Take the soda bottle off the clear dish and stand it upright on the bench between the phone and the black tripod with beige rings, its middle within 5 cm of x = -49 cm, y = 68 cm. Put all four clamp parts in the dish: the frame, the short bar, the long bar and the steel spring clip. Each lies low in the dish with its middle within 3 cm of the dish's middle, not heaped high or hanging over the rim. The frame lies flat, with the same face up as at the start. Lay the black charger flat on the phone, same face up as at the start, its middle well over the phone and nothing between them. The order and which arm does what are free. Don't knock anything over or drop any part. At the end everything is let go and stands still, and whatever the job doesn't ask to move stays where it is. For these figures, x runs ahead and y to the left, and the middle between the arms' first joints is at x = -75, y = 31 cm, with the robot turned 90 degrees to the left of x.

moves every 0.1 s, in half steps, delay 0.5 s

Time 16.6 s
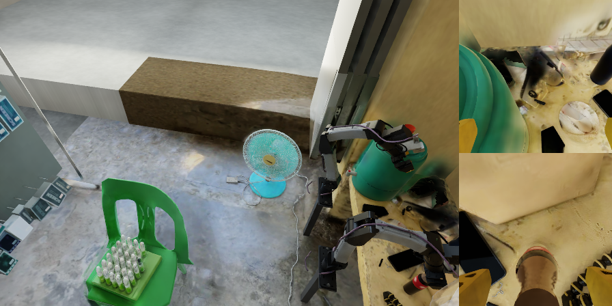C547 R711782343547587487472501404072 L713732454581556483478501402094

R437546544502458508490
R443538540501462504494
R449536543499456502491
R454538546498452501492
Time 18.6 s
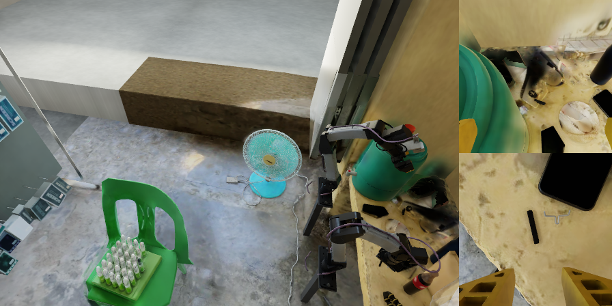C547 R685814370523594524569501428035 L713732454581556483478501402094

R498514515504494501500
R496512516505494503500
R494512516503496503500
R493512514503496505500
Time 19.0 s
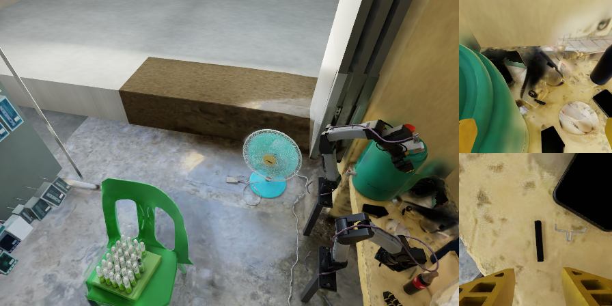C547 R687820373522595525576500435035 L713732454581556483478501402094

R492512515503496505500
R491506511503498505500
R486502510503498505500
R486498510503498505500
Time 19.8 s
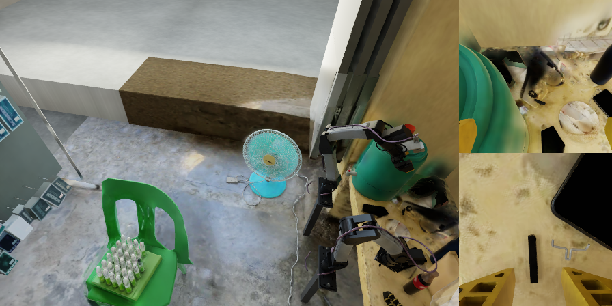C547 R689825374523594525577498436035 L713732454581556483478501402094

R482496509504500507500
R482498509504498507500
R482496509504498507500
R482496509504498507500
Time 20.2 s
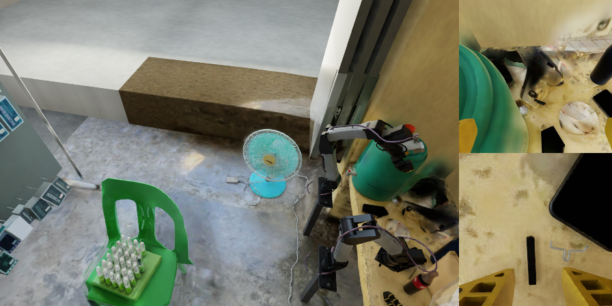C547 R689825374523594525577498436035 L713732454581556483478501402094

R482498509504500507500
R482496509504500507500
R482496509504500507500
R482496509504498507500
R482496509504498507500
R482496509504498507500
R482496509504500507500
R482496509504500507500
R484496509503500505500
R484496509503498505500
R484496509503498505500
R484496509503498505500
R484496509503500505500
R484496509504500507500
R486496508503500505500
R488496508
R489496507
R489496507
R489494507
R489496507
R491496506
R493494504
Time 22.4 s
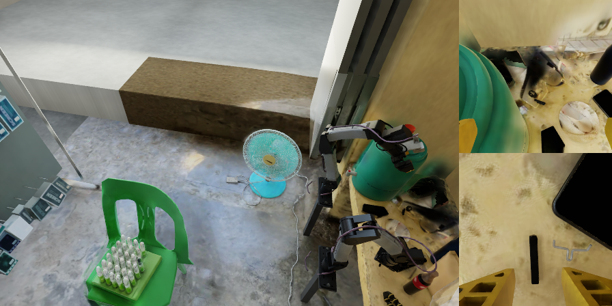C547 R689825374522594525577499437035 L713732454581556483478501402094

R493494504
R493494504
R493494504
R495494503
R495494503
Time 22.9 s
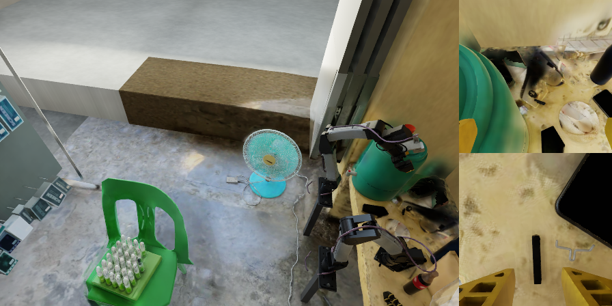C547 R688825374521594526577500437035 L713732454581556483478501402094

R497496503
R497496503
R497506505503498503500
R495518505503498505500
R496526507503498505500
R498534507503496505500
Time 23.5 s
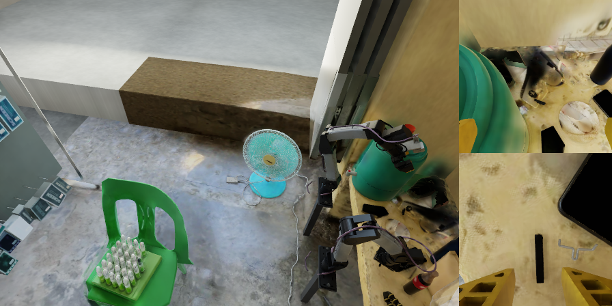C547 R688825375521594526578500437035 L713732454581556483478501402094

R502530506
R508526506
R510524506
R512522505
R509520504
R507520502
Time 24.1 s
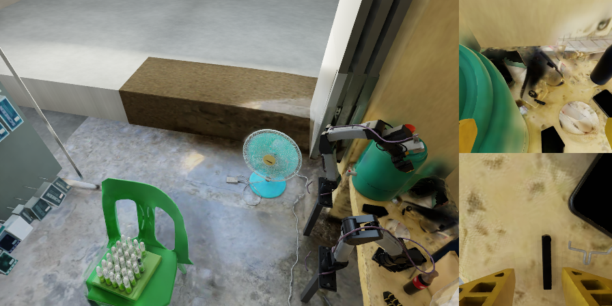C547 R687829375517595528578504437035 L713732454581556483478501402094

R503520503501500502480
R501520502499500502480
R494520502499500504489
R486520504500500508500
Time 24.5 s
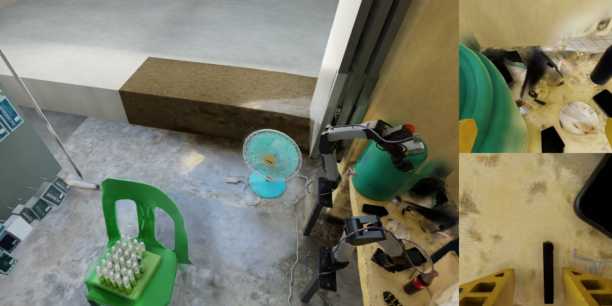C547 R688831376518594528578504438035 L713732454581556483478501402094

R486520502500500508500
R486518502500500508500
R486518502500500508485
R486518504500500508485
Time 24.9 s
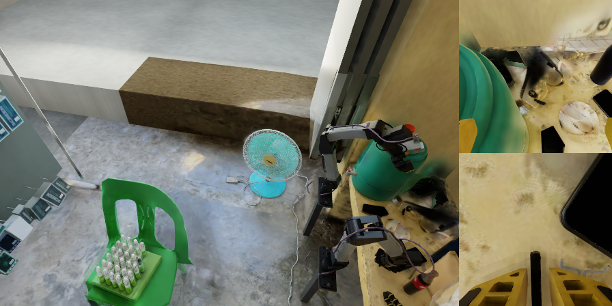C547 R690831376521594528578501438016 L713732454581556483478501402094

R484518502501500510495
R484518502501500510495
R484518502501500510495
R488498503500500506495
R494478502499500504495
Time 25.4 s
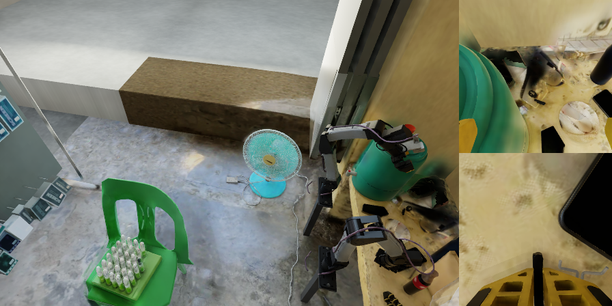C547 R691831376522594528578500438006 L713732454581556483478501402094

R505458503
R515438502
R533424499
R533426499
R518454499
R506478498
R499490496
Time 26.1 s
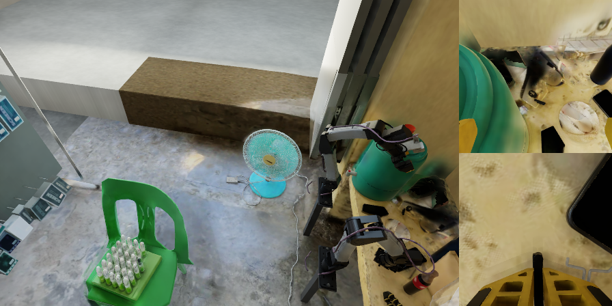C547 R690829377518594528579503439006 L713732454581556483478501402094

R503490497
R505490497
R507490496
R507490496
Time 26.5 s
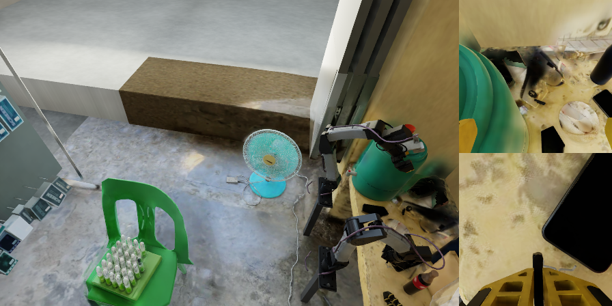C547 R694822377519594528579502439006 L713732454581556483478501402094

R507490496
R507490496
R507490496
R507490496
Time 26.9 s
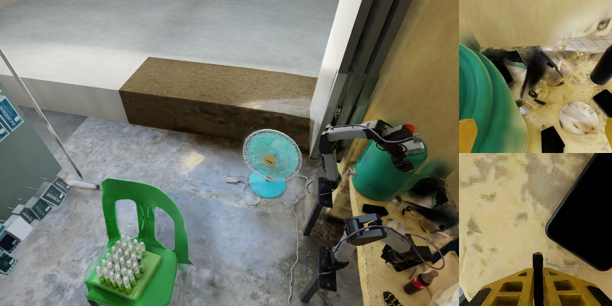C547 R694822377518594529579503439006 L713732454581556483478501402094

R507490496
R507492496
R503494497
R501496498
R501496498
R501496498
R501496498
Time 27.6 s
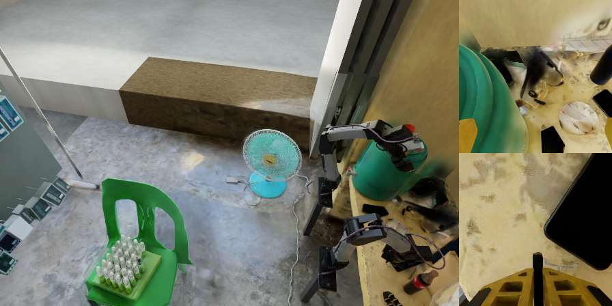C547 R694821377519594528579503438006 L713732454581556483478501402094

R503496497
R502496499
R502496499
R502496499
R502496499
R502496499
R518492522499496496495
R533488545499494498495
R547486566499490498495
R552492571501492502495
R547500568500494506495
R530506544500498506495
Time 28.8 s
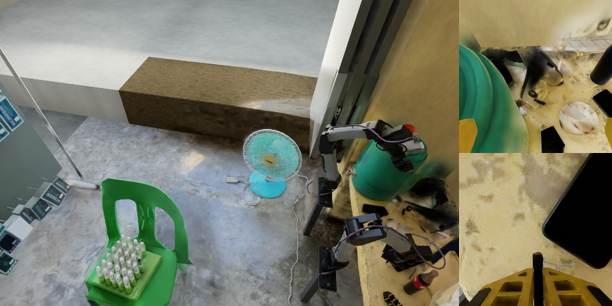C547 R695820377519594527579502438006 L713732454581556483478501402094

R530506544500498506495
R532504549498498507495
R544502565498494507495
R535506553499496504495
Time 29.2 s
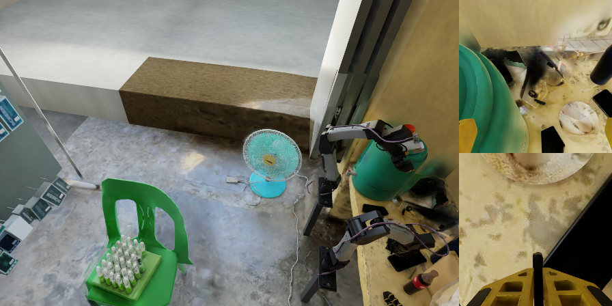C547 R703816389520593529583499445006 L713732454581556483478501402094

R534518549500496506495
R530530544498498507495
R536534548498496507495
R527532540497496505495
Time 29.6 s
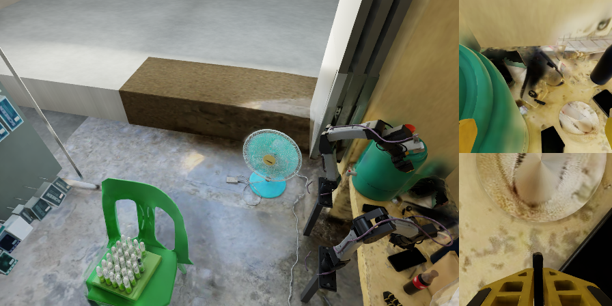C547 R709814396519594529585499447006 L713732454581556483478501402094

R521536525
R518540514
R515544510
R518542512
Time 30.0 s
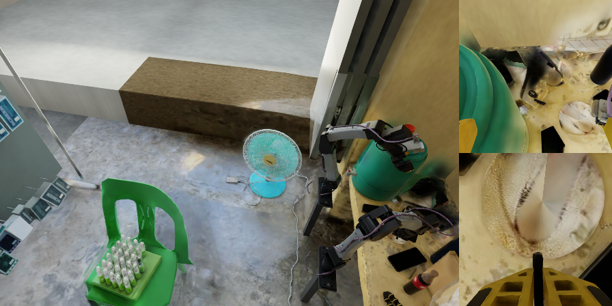C547 R715815406517594530587500450006 L713732454581556483478501402094

R516538512
R516534512
R515534510
R515538508
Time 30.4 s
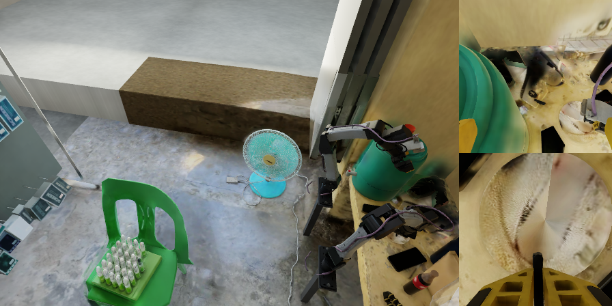C547 R717818409515594529587501451006 L713732454581556483478501402094

R513536509
R510530508
R508524506
R507522504
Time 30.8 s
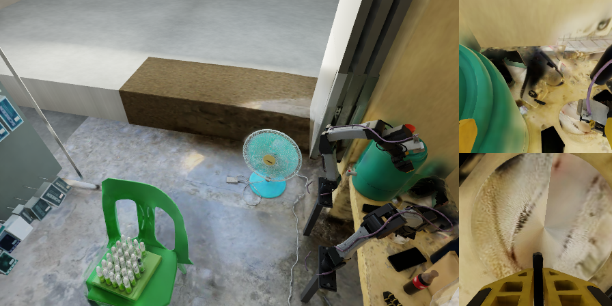C547 R718821410515594529587501451006 L713732454581556483478501402094

R505522503
R505522503
R505522503
R505522503
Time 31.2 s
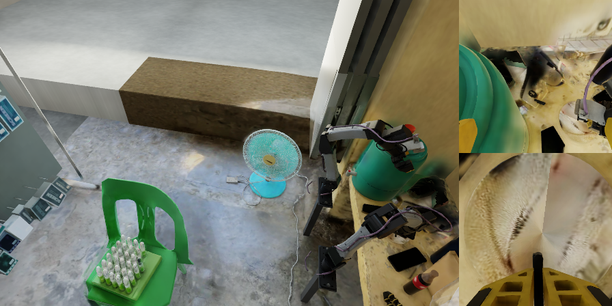C547 R719822411515594529587501451006 L713732454581556483478501402094

R505522503
R503520503
R502514501
R501506502
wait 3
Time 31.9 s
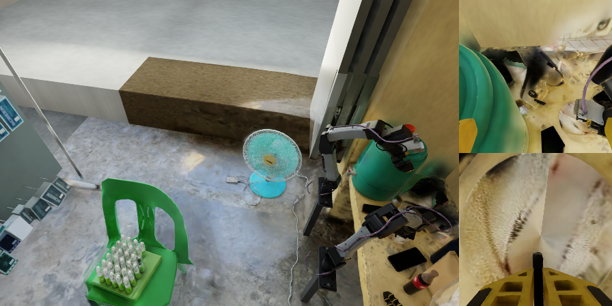C547 R720825411515594529587501451006 L713732454581556483478501402094

hold
R498504499
R498504499
R498504499
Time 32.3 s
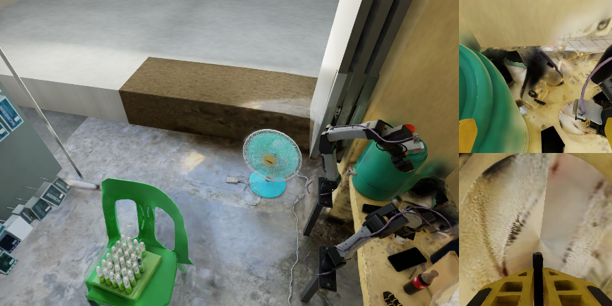C547 R720825412516594529587501451006 L713732454581556483478501402094

R498504499
R498504499
R499508502
R502514506
R502520508
R504522507
R503518505
R503516503
R500514500
R498512499
R495510497501500504514
R493510498501500504509
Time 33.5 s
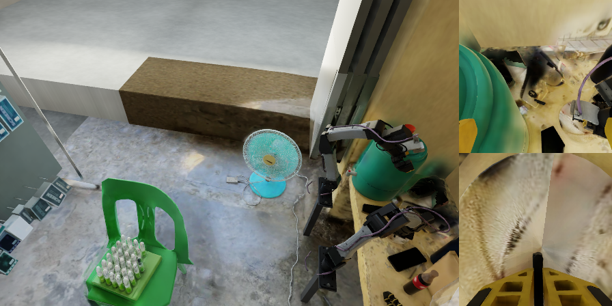C547 R721828413515594529587501451006 L713732454581556483478501402094

R493508498501500504507
R493506498
R493506498
R493506498
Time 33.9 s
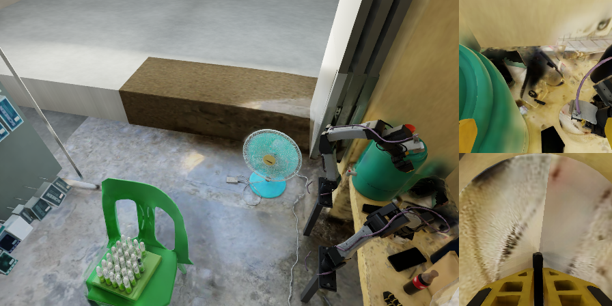C547 R722829413516594529587500451007 L713732454581556483478501402094

R493506498
R492480494
R489456491
R477428469500506500500
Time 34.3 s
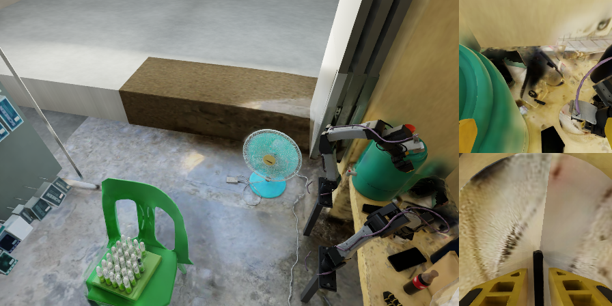C547 R722829413516594529587501451015 L713732454581556483478501402094

R468400451500514494500
R458404435503522487511
R448430421500528485511
R441464419499530490507
R448480423497530488516
R457476425498532484515
R463470425499532480508
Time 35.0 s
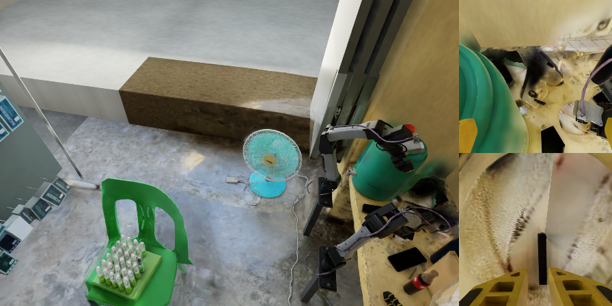C547 R718822410516594529586501449017 L713732454581556483478501402094

R465468424498534478515
R465470423497534480515
R463472423495532481509
R469486423495532483506
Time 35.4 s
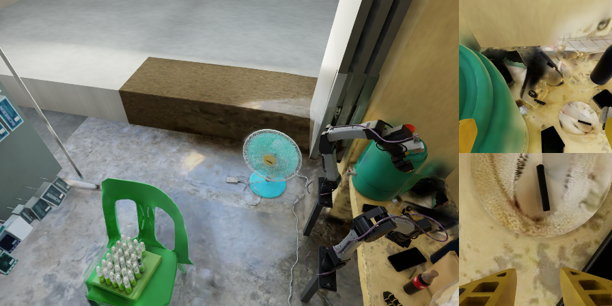C547 R705818396523594525576498436040 L713732454581556483478501402094

R473498431495528483506
R481506439494524485500
R493500458494518487500
R510502475497510488500
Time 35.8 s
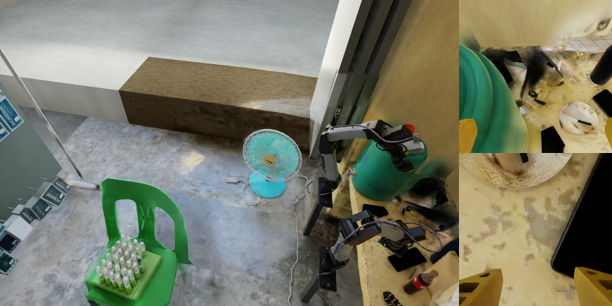C547 R697815385533592519564493424055 L713732454581556483478501402094

R521506486497506488500
R522512488497504490500
R518514491498504492500
R518510491498504492500
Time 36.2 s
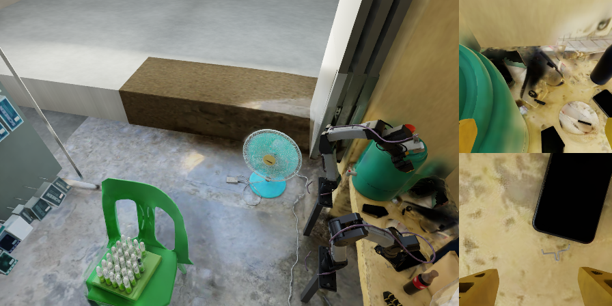C547 R692818375538591513553489416060 L713732454581557483478501402094

R518508491498504492500
R518508489498504492500
R516510490498504494500
R514506490498504494500
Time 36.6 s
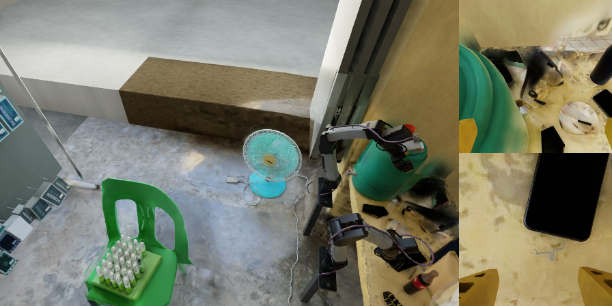C547 R693820375540591512553488416060 L713732454581557483478501402094

R512500491498504494500
R510496491498502492500
R508494492498502494500
R506494490498502494500
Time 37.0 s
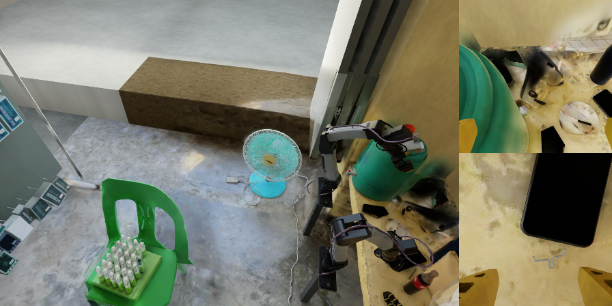C547 R694823375541591512552488416060 L713732454581557483478501402094

R506494492
R506494492
R504494493
R504494493
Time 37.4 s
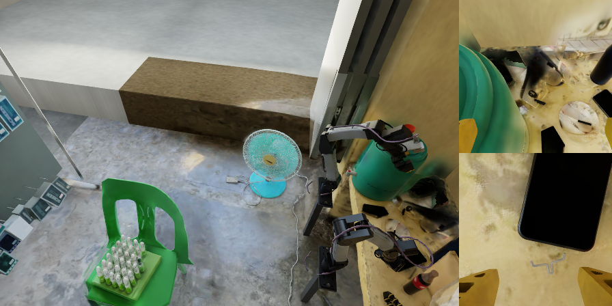C547 R695824374541590512552487416060 L713732454581557483478501402094

R504494493
R504494493
R504494493
R504494493
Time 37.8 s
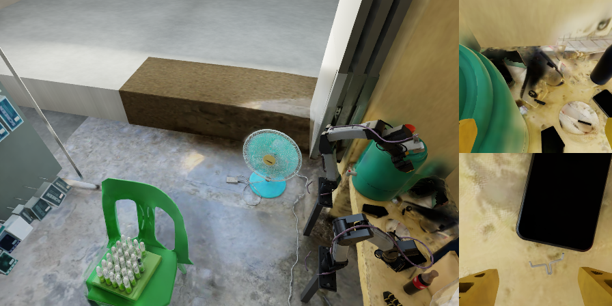C547 R695824374542590512551487415060 L713732454581557483478501402094

R505494495
R503494497
R504494499
R501494498
R501494498
R501494498
R502494499
R502494499
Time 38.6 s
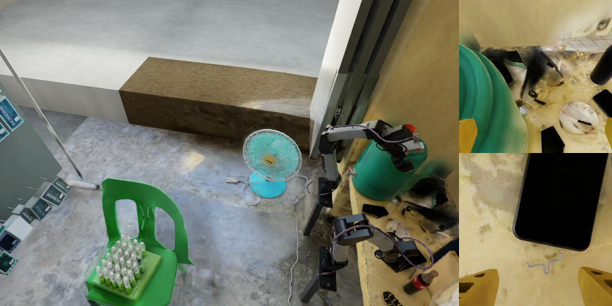C547 R696824374543590511551487415060 L713732454581557483478501402094

R502494499
R501494498
R501494498
R502496499
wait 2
R498510501499502502500
R497522503
R497532503
R501538502499502504500
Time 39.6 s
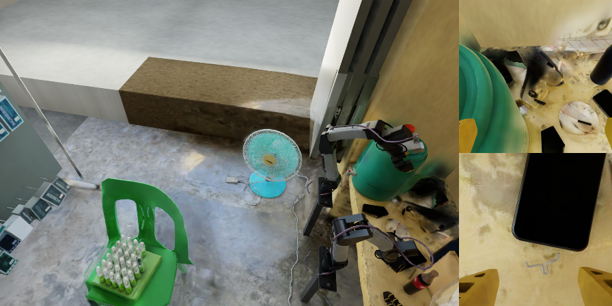C547 R696823373543589511551486415060 L713732454581557483478501402094

R507534504
R514528505
R514524505
R512524505
R510522506
R505524505
